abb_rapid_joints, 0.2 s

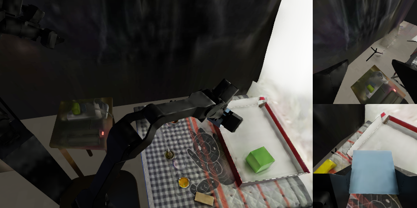R joints -18 124 99 -24 -7 -8, 550 -403 102, 65 -8 -75, -13 -99 -1, 51. L joints 0 69 75 -45 -1 -1, 350 253 292, 77 2 -63, 2 -100 0, 86. Camera -3 -510 769, 51 38 -77, 60 -80 0
T_ROB_R: MoveAbsJ [-17.7,123.7,99.0,-24.4,-7.2,-7.7], vmax, fine, tool0;
T_ROB_R: g_MoveTo 50.5;
T_ROB_L: MoveAbsJ [0.1,69.5,74.9,-44.8,-1.0,-0.6], vmax, fine, tool0;
T_ROB_L: g_MoveTo 85.7;

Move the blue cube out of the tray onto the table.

T_ROB_R: MoveAbsJ [-16.3,113.5,81.6,-17.7,-8.3,-9.1], vmax, fine, tool0;
T_ROB_R: g_MoveTo 43.3;
T_ROB_L: g_MoveTo 86.0;
